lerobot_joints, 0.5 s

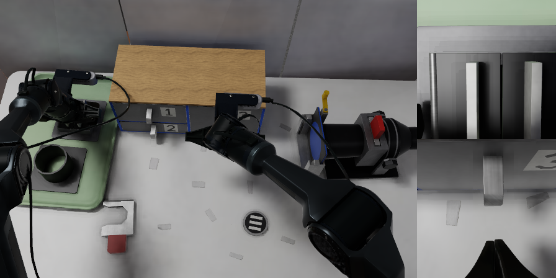R joints 41 120 -92 -27 50 58, 404 -29 114, 42 -1 -91, -2 -100 0, 0. L joints 7 132 -92 -4 37 12, 501 348 22, 30 -1 -95, -6 -100 0, 98. Camera -17 -7 956, 44 1 -90, 3 -100 0
{"right_j1.pos": 41.3, "right_j2.pos": 120.3, "right_j3.pos": -91.7, "right_j4.pos": -26.5, "right_j5.pos": 49.8, "right_j6.pos": 58.3, "right_grip.pos": 0, "left_j1.pos": 7.0, "left_j2.pos": 132.2, "left_j3.pos": -92.2, "left_j4.pos": -3.9, "left_j5.pos": 37.1, "left_j6.pos": 12.3, "left_grip.pos": 99}

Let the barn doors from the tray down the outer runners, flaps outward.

{"right_j1.pos": 41.4, "right_j2.pos": 120.3, "right_j3.pos": -91.6, "right_j4.pos": -26.5, "right_j5.pos": 49.8, "right_j6.pos": 58.4, "right_grip.pos": 0, "left_j1.pos": 6.9, "left_j2.pos": 132.2, "left_j3.pos": -92.3, "left_j4.pos": -4.2, "left_j5.pos": 36.8, "left_j6.pos": 12.8, "left_grip.pos": 45}
